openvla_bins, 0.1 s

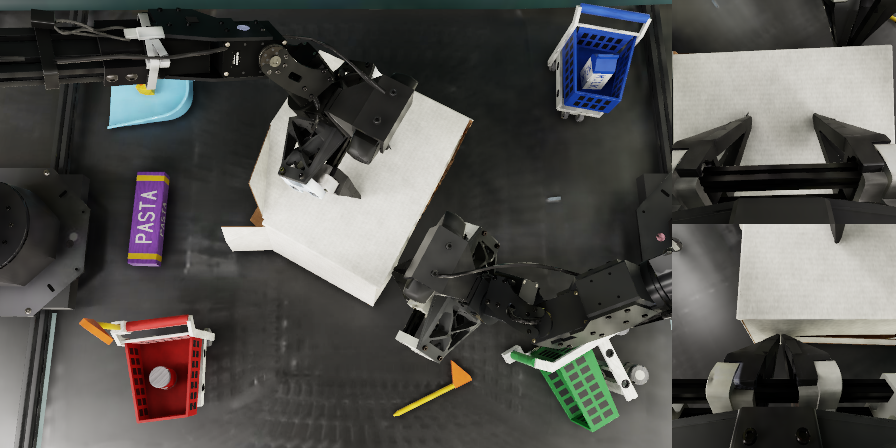R 80 60 709, -60 -17 79, 49 -85 19, 0. L 36 -69 688, 50 44 75, -48 85 -19, 63. Camera 802, -3 -24 -97

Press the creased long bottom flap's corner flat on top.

140 126 125 128 128 128 0 128 127 118 128 126 129 236
